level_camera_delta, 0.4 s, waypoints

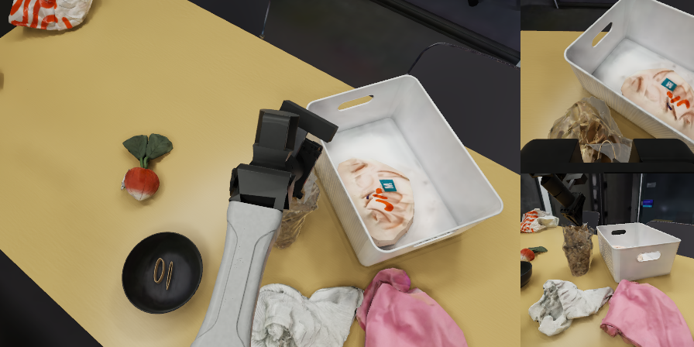R 58 644 320, 41 71 57, 82 0 -58, 11. Camera 863, -1 89 45, 100 1 0

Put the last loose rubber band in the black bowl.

R498488496500499499494
